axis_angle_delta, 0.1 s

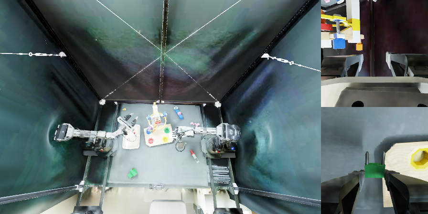R 67 -143 93, 2 0 -100, -14 99 -1, 27. L 181 201 257, 78 -58 -23, 59 81 0, 38. Camera -218 19 1240, 44 -2 -90, 1 -100 2

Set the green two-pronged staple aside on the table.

right position: -2.4 1.1 -0.3; rotation: 0.14 0.03 -0.99 1.1; gripper: 0.0
left position: 0.0 0.0 0.0; gripper: 3.9
